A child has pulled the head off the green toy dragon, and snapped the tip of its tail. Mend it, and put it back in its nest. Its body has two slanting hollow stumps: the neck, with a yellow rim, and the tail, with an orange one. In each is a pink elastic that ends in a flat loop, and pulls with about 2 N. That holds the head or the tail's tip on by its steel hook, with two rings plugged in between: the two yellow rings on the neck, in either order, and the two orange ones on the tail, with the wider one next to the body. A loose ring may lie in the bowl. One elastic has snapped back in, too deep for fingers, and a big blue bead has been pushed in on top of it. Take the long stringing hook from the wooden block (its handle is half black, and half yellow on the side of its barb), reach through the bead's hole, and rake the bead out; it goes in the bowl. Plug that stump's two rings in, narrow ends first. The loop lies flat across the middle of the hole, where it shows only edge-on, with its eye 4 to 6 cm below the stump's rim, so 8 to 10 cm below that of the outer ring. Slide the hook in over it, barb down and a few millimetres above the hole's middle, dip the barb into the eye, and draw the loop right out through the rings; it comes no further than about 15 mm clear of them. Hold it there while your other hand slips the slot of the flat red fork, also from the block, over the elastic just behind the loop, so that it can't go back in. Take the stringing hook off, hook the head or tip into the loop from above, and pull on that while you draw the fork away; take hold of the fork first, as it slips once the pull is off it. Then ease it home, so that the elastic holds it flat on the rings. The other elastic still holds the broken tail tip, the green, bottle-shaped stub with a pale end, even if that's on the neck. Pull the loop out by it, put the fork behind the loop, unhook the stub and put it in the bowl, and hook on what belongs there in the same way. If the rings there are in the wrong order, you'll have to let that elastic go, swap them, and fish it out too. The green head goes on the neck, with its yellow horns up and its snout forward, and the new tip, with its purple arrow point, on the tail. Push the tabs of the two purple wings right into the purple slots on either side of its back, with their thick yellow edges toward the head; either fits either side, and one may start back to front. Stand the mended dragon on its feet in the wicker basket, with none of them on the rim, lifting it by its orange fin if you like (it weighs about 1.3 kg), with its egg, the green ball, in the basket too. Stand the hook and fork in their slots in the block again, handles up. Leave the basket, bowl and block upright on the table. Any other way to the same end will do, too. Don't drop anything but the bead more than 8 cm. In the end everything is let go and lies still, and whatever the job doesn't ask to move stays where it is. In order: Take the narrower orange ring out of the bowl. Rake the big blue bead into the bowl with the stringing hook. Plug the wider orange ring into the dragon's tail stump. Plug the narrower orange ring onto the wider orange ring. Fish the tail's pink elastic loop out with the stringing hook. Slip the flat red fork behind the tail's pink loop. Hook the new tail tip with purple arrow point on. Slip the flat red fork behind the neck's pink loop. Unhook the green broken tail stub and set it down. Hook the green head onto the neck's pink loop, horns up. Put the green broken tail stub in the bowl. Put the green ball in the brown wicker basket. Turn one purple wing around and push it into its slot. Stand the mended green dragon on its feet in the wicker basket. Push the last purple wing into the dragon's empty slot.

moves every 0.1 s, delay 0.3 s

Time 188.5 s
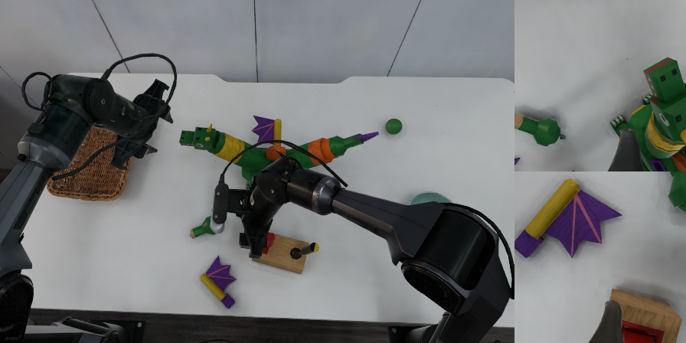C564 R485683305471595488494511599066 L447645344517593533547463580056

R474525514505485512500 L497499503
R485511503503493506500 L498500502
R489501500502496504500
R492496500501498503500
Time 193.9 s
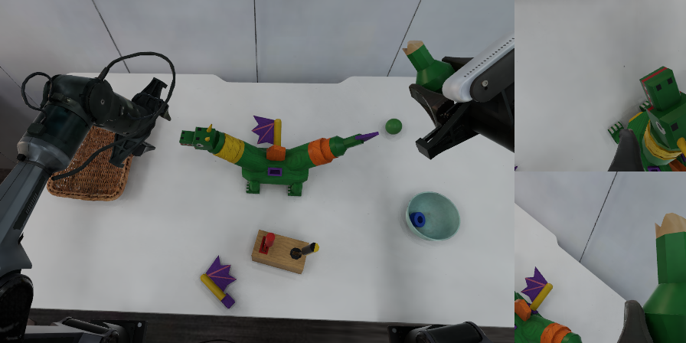C564 R553587326465543583580468550044 L446644345515592535547462580056

R553565527480525506490
R545575525478520505490
R540579521478518505490
R534579514478516505490
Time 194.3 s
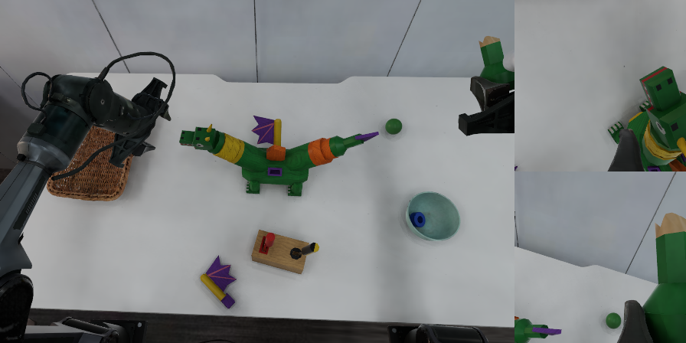C564 R575595331493551586596480520044 L446644345515592535547462580056

R530579509478514504490
R526581502477512503490
R523582497476511503490
R518583489476510503490
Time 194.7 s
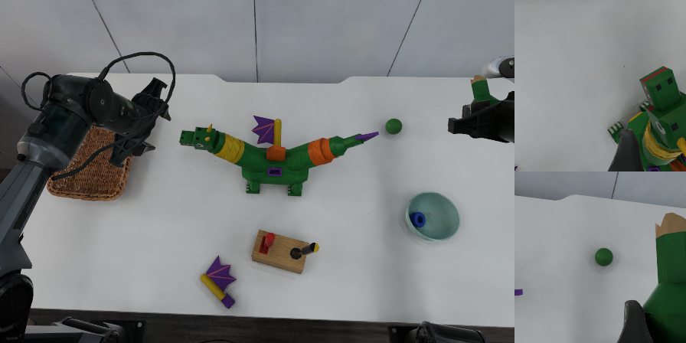C564 R586622338504574568599490506044 L446644345515592535547462580056

R515582484476509503490
R511581476475508502490
R509579470474507502490
R506576462474506502490
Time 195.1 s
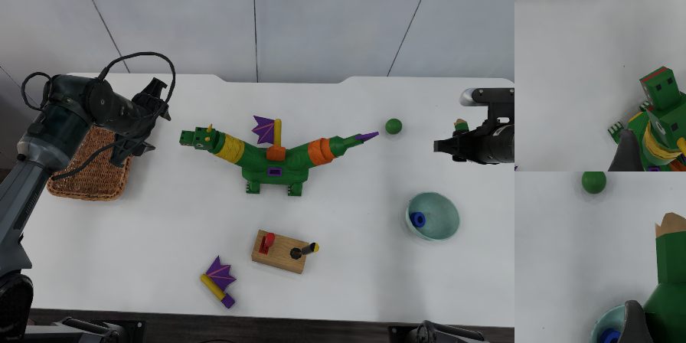C564 R592650336506590543600495497044 L446644345515592535547462580056

R503573456473505502490
R503547470482504501490
R504523485491503500490
R505506497
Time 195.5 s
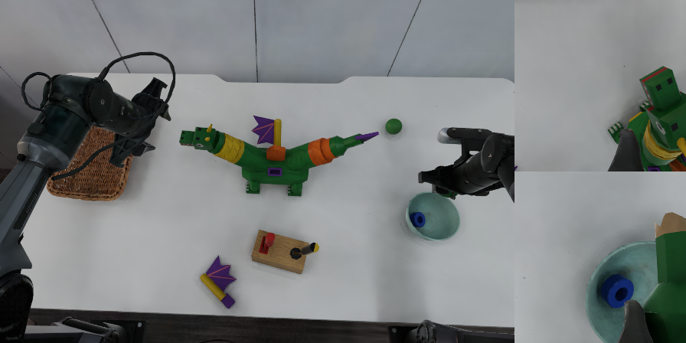C564 R593680324504600509600497491044 L446644345515592535547462580056

R505502500
R504502500
R504502500
R503502500
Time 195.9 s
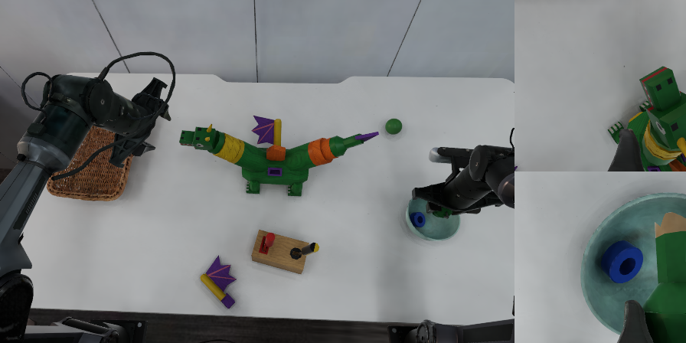C564 R593685320503600501599497490044 L446644345515592535547462580056

R502501500
hold
hold
hold
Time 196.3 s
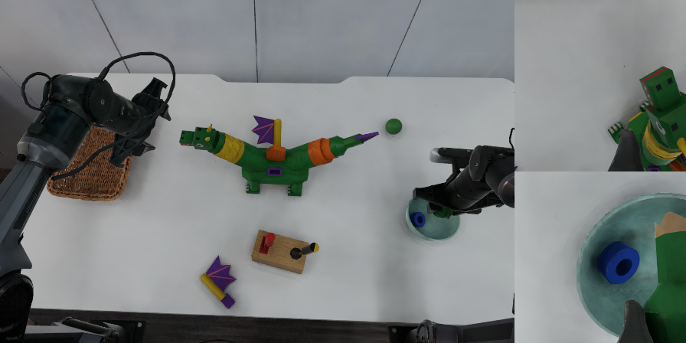C564 R594685320504600501599496489044 L446644345515592535547462580056

hold
R500514497503500502490
R500527494506500505490
R499537492508500507490
R497540492509499508490
R498530497507499505490
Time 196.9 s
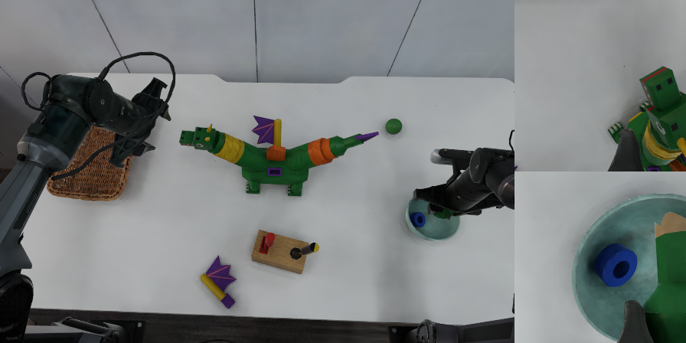C564 R595689319503600503599498488044 L446644345515592535547462580056

R498520500504499502490
R499509502
R499504501
R498501500
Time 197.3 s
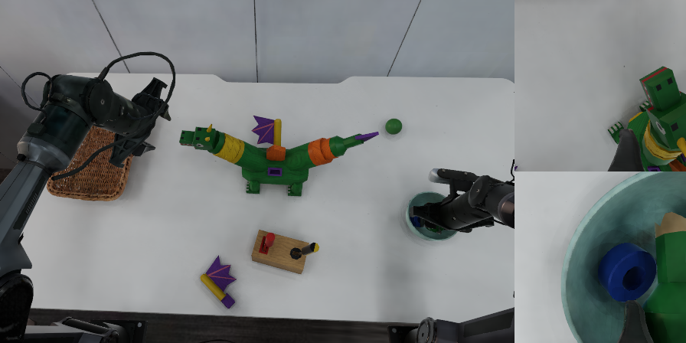C564 R594700316496599510599505489044 L446644345515592535547462580056

R498501499
R498501499
R498501499
R498501499
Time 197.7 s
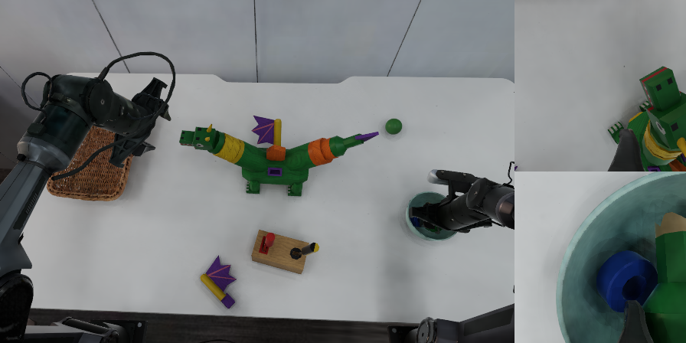C564 R594701317497599511599505489044 L446644345515592535547462580056

R499500500500500501514
R499500500500500501512
R500500500500500500509
hold
hold
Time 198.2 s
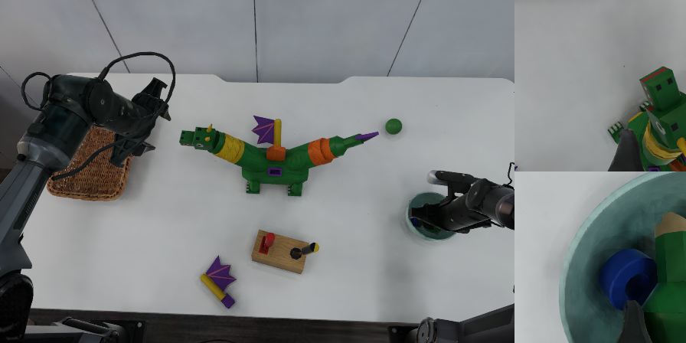C564 R594701316496599511599505489050 L446644345515592535547462580056

hold
R500486499
R500472499
R500461502
R500456505501499499500
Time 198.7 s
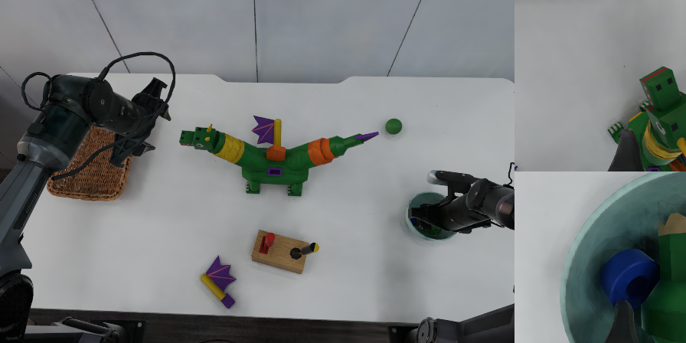C564 R594701317496599511599506489055 L446644345515592535547462580056

R499472530505497498500
R499488554509496497500
R498499572512496497509
R497504579513496497509
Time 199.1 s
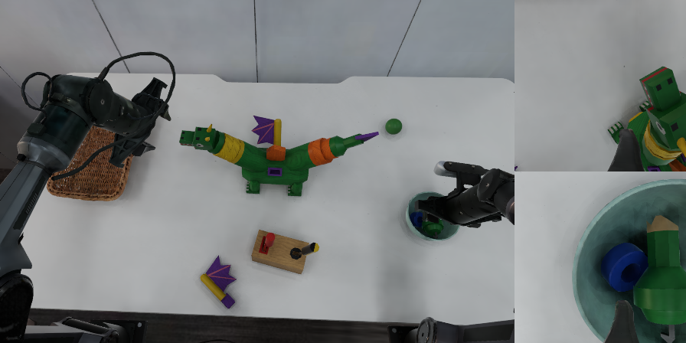C564 R594690318495599512599506489055 L446644345515592535547462580056

R494505581514496497500
R492504581515497497500
R489504580516497497500
R488504580516497497500
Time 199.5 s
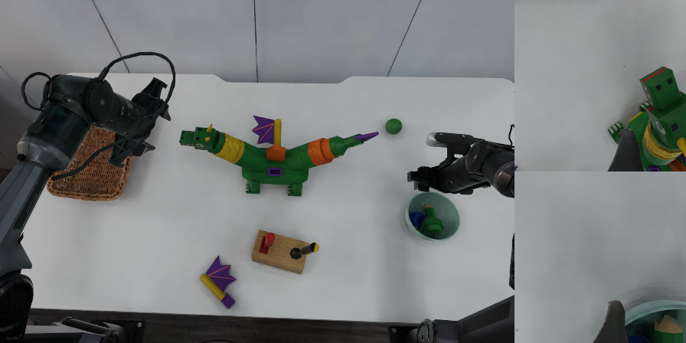C564 R593691342498597524600504495063 L446644345515592535547462580056

R484505579517497498500
R482505579517497498500
R486508560513497499500
R491510542508498499500
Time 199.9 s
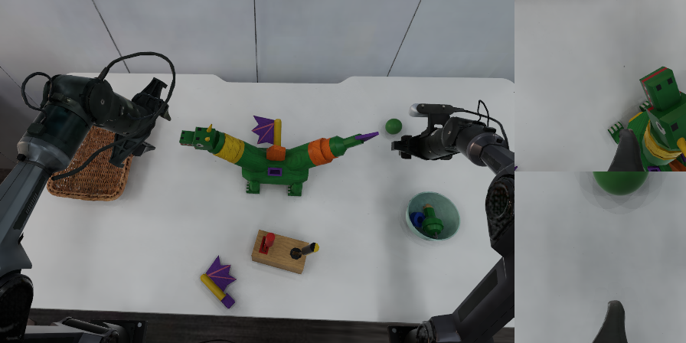C564 R590695365499593537600502498063 L446644345515592535547462580056

R496505522504499499500
R498499512503500499500
R499494507503500499500
R500493507503500499500
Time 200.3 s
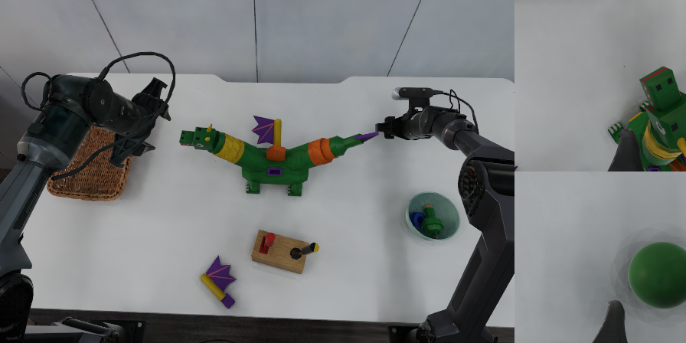C564 R585701382498588547600501501063 L446644345515592535547462580056

R500493506503499500500
R499493506
R500494505
R500495504
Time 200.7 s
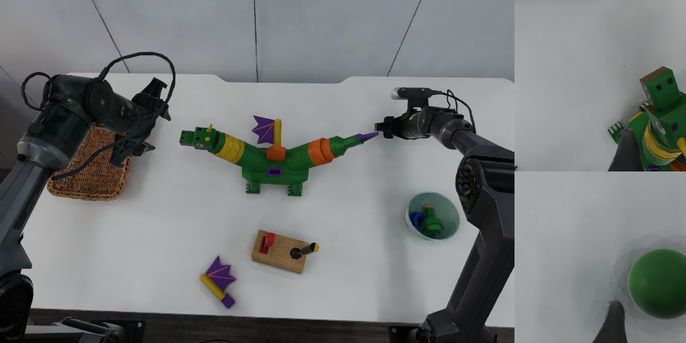C564 R585702383499588547600501501063 L446644345515592535547462580056

R500497502
R500498501
hold
hold
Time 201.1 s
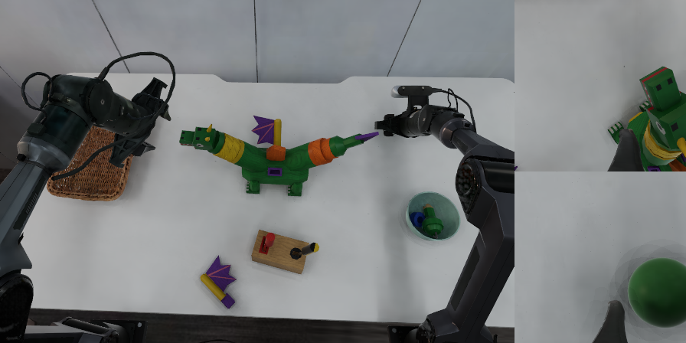C564 R585700384499587549600501502063 L446644345515592535547462580056

R499509506
R499520513
R499523513
R499523509
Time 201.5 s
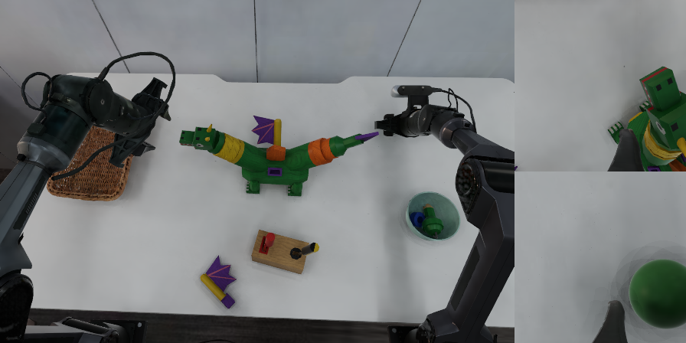C564 R585700384498587549600501502063 L446644345515592535547462580056

R498514504
R498507502
R498504500
R499503500
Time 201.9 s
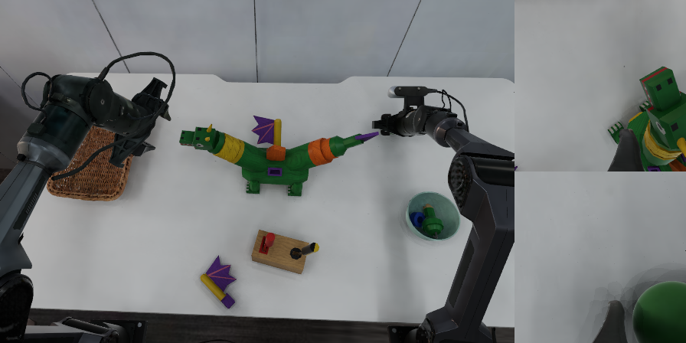C564 R585707388499587549600501502063 L446644345515592535547462580056

R499504499
R499503499
R499503499
hold
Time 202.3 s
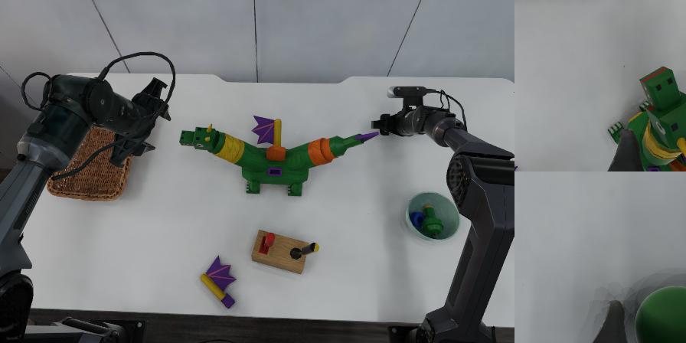C564 R585707389498587549600501502063 L446644345515592535547462580056

hold
hold
R500500500500501500460
R500500500500500499460
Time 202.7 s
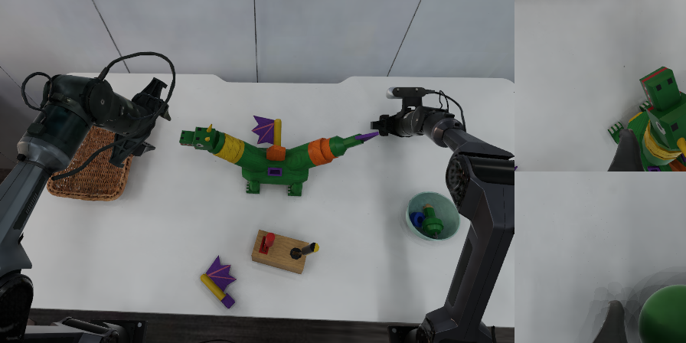C564 R585707388498587549600501502063 L446644345515592535547462580056

R500500500500500499460
R500500500500500499460
R500500499500500500460
R500500499500500500460
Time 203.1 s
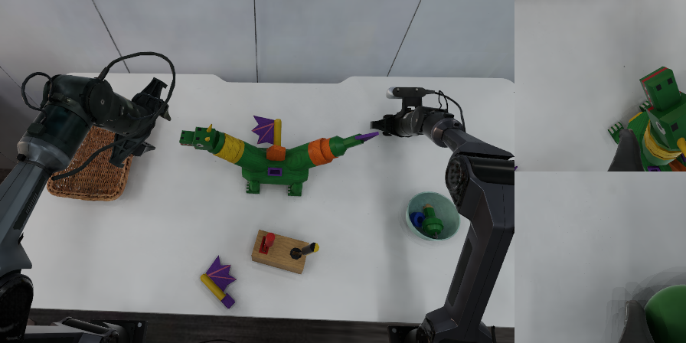C564 R585707388499587549600501501044 L446644345515592535547462580056

hold
R499481499 L519483484508512495507
R497463500501501501490 L538466469515524490507
R486440501504504506490 L551456455522532487500
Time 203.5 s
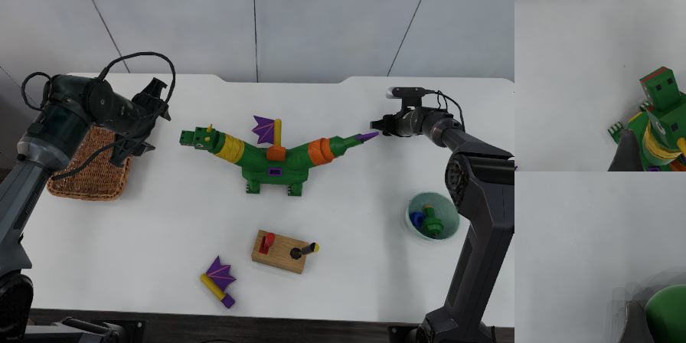C564 R585707389499587549600501501044 L446644345515592535547462580056

R475423504507506510490 L558453448525535485500
R464418501508508514490 L557463442525536485500
R457420496507509517490 L554471438524536486500
R451426487504509520490 L550484433524536487500
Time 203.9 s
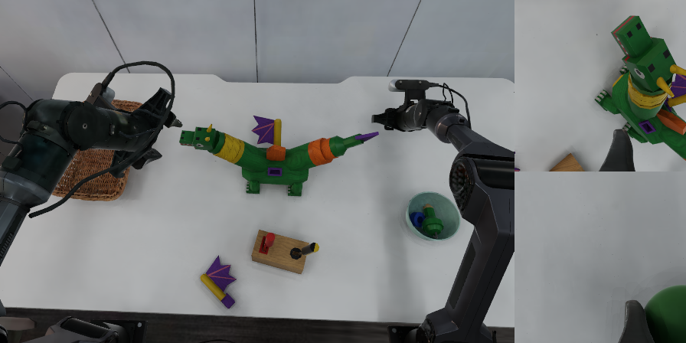C564 R583697388498586550600503499044 L456635335533584543560446559063

R448432481502509522490 L547494429524536487500
R444438473499508525490 L539503450518526490500
R442444467497508526490 L532508473512516493500
R439454459493507528490 L519504491506507495500
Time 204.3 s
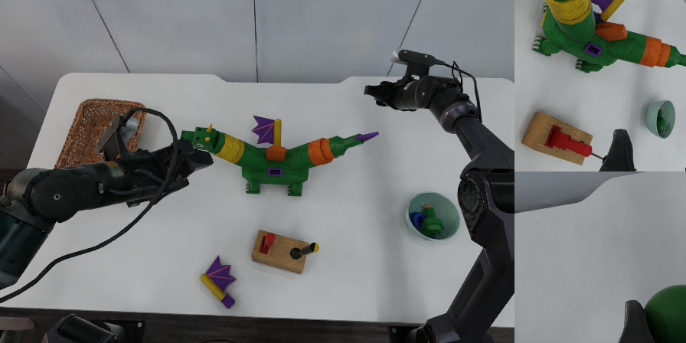C564 R569672388488581558597521491044 L472629313562565543566427515063

R437460454490506529490 L510499497503503497500
R436467449487505529490 L505496499
R436471446485504529490 L504497499
R436476442482504529490 L503497499
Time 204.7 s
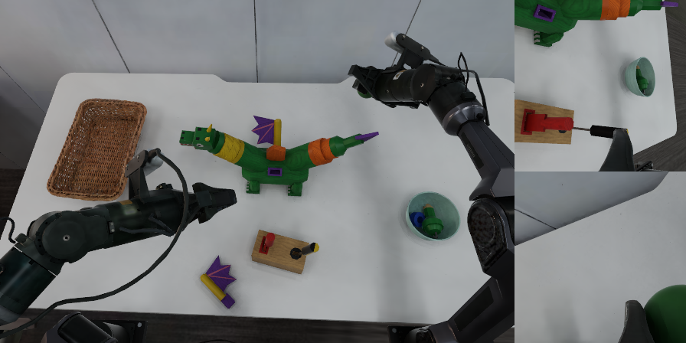C564 R551653378471576558586547481044 L481632303574556537562422493063

R437479440480504529490 L503497499
R438482437476503529490 L503498499
R440483436474503529490 L502498499
R442484433471503529490
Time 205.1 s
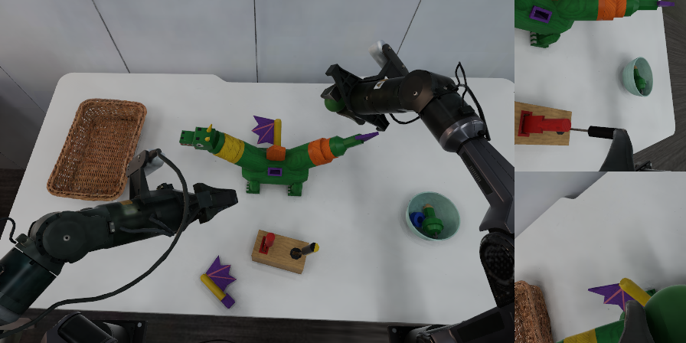C564 R530644362451573548566567467044 L482631303575555537562422493063

R443485431469503529490
R446485431466503528490
R449484431464503527490
R454484435462504525490
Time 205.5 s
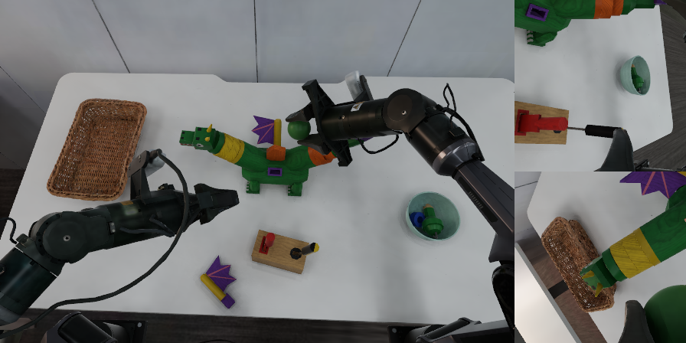C564 R511640343431565531542571444044 L482631303575555537561421492063

R458483438461504524490
R463484443460505522490
R467484448460506521490
R479487466472505514490
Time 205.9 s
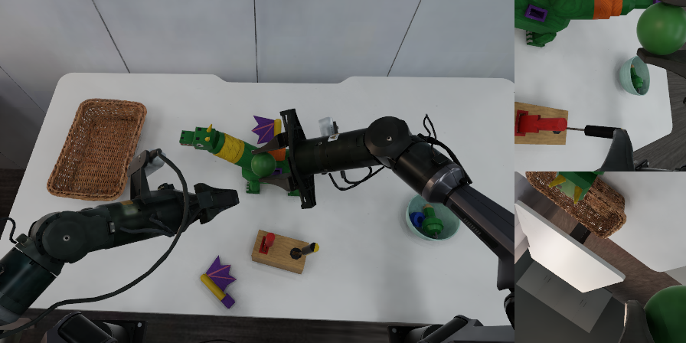C564 R496638323416552513519552417044 L482631303575554537561421492063

R490489483486503508490
R497491494495501504490
R500493498498500503490
R500494497
